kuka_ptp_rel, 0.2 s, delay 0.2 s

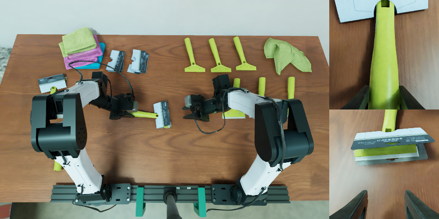R joints 9 114 59 -28 -53 -79, 318 -64 46, -6 80 -60, 100 4 -4, 37. L joints 2 118 67 -46 40 100, 323 166 26, -6 -64 -76, -100 6 3, 27. Camera 64 34 794, 34 -1 -94, 0 -100 1

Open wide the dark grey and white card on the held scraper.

R: PTP_REL {A1 -0.04, A2 0.00, A3 -0.01, A4 0.04, A5 0.00, A6 -0.11}
R: GRIP(36.6)
L: PTP_REL {A1 0.01, A2 -0.17, A3 -0.27, A4 0.37, A5 0.03, A6 0.04}
L: GRIP(0.0)
